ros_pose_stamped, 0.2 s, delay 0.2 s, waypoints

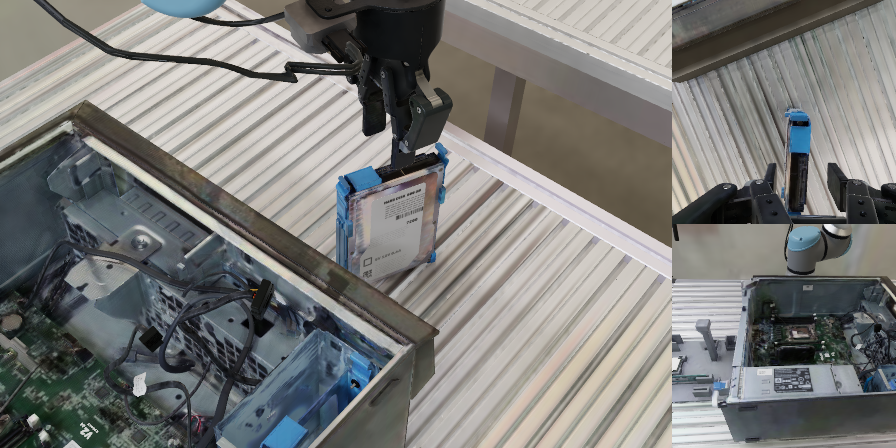R 481 372 186, 0 0 -100, -93 37 0, 43. Camera 825 -116 729, -43 52 -74, 77 64 0
pose: {position: {x: 0.4811, y: 0.3722, z: 0.1863}, orientation: {x: 0.560, y: -0.828, z: -0.001, w: 0.001}}
gripper: {position: 0.0435}

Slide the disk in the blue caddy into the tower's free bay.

pose: {position: {x: 0.4833, y: 0.3733, z: 0.1696}, orientation: {x: 0.553, y: -0.833, z: -0.001, w: 0.001}}
gripper: {position: 0.0436}
